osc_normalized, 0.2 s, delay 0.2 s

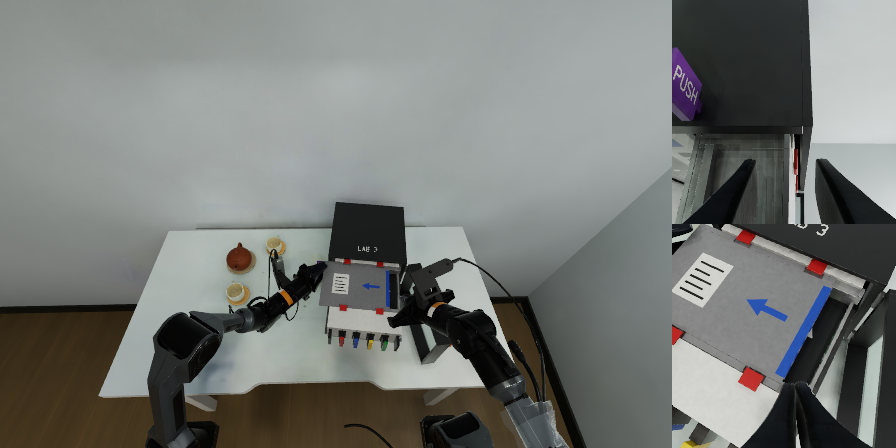R 263 -218 273, 61 26 -75, 39 -92 0, 0. L 417 -12 171, 68 -73 -7, 5 -5 100, 28. Camera -51 -34 945, 64 -2 -77, -3 -100 1

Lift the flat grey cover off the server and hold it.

[0.000, 0.000, 0.000, 0.000, 0.000, 0.000, 0.99, -0.007, -0.040, -0.001, 0.007, 0.003, -0.011, 0.41]
